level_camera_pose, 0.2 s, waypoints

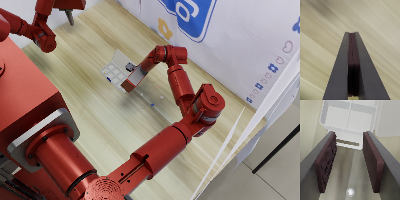R -79 973 666, -36 90 26, 58 -1 82, 25. L -347 937 961, 2 100 1, 100 -2 -9, 0. Camera 1024, 0 86 51, 100 0 0
R480743416464590526558499582025 L413734490502600501600498491000

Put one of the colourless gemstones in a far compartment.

R488745410461589524553500585025
